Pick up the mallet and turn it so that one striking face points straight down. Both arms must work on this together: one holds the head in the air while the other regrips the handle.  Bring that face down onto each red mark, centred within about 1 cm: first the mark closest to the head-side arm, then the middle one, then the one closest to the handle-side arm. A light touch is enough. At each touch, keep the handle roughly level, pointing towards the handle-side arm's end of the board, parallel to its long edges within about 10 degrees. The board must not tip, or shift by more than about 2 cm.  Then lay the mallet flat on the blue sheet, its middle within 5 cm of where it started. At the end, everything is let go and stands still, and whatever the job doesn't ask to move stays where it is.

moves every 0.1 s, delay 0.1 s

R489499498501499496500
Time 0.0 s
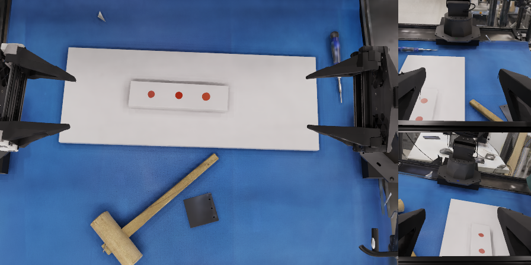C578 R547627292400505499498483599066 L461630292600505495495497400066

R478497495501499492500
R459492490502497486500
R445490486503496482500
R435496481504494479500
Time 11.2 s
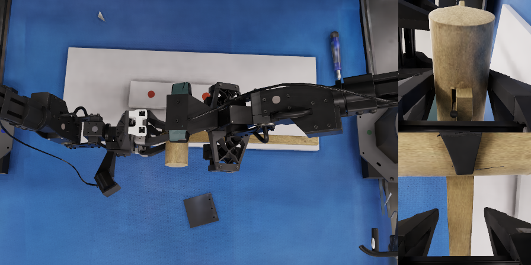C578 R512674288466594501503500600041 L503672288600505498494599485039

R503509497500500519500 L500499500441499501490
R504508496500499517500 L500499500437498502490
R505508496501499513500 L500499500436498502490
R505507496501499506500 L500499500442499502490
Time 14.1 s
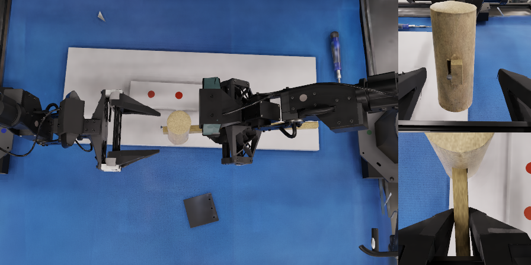C578 R513677294445584501500498600010 L489670289600504499498501400065

R477500549498504501491 L489504498
R469501540498503501491 L493505498
R465501533 L494505498
R469500525 L495505497
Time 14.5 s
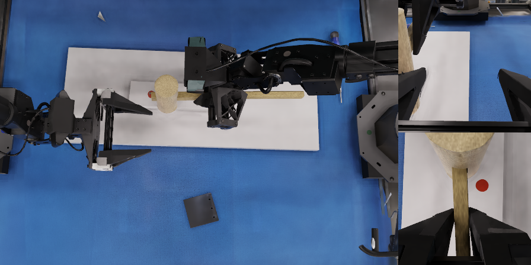C578 R505677310444583501501499600010 L487670289600503498498501400066

R475500519 L496505497
R485499513 L497504498
R492499508 L498504500
R496499506 L499503500
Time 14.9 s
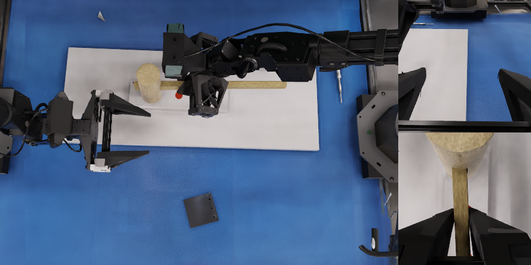C578 R498678314444583501502500600010 L486670289600504498498501400066

R497499505 L499502500
R497498505 L500502500
R497498505 L500502500
R499499504
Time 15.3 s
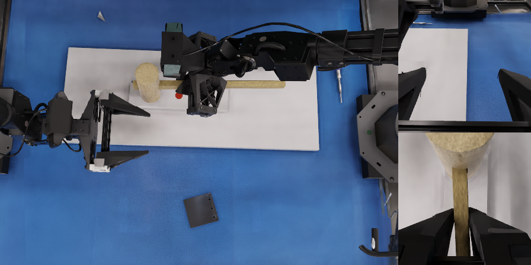C578 R498678314444583501502500600010 L485671289600504498498501400066

R500500503
hold
hold
hold
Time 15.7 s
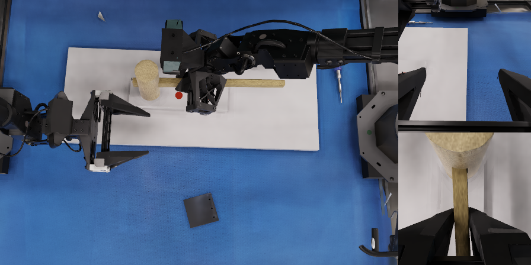C578 R498678315444583501503500600010 L485671289600505498498501400066

hold
R500502500
R500505499500500499491
R501507499
R501508500500500498491
R501508500
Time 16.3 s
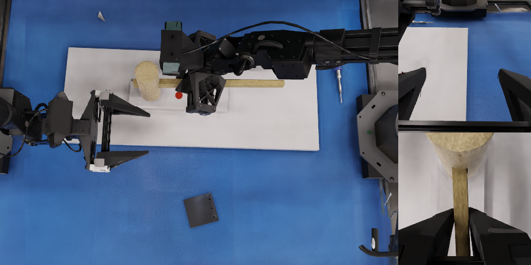C578 R498679315445583501502500600010 L485671289600505498498501400066

R501507499500500498491
R501506499
R501505499
R501505499
